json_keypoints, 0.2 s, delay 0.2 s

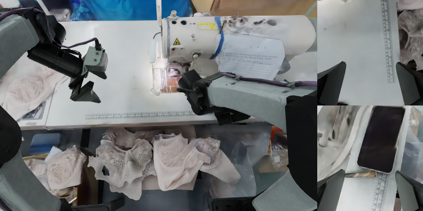R 337 -254 50, 31 -84 -45, -94 -22 -25, 87. L 373 177 112, -7 -70 -71, -99 10 0, 86. Camera 79 14 575, 43 -4 -90, -5 -100 2
{"right": {"points": [299.7, -153.5, 103.2, 387.4, -242.7, 63.1, 286.4, -265.8, 36.4]}, "left": {"points": [381.9, 260.4, 197.1, 320.2, 182.2, 111.7, 425.9, 171.2, 111.5]}}

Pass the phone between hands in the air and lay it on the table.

{"right": {"points": [295.7, -155.5, 102.9, 382.5, -247.8, 68.0, 281.0, -272.5, 44.8]}, "left": {"points": [380.0, 259.9, 197.6, 316.8, 181.5, 113.2, 423.2, 170.3, 111.6]}}
